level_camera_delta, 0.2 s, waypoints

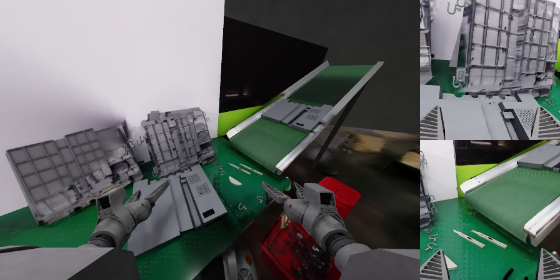R 298 407 335, 4 35 94, 100 -2 -3, 119. L -237 434 332, 0 39 92, 94 -32 14, 119. Base. Camera 603, 1 50 87, 100 -2 0

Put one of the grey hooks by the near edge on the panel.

R500500500500500500500 L500500500 B510497502
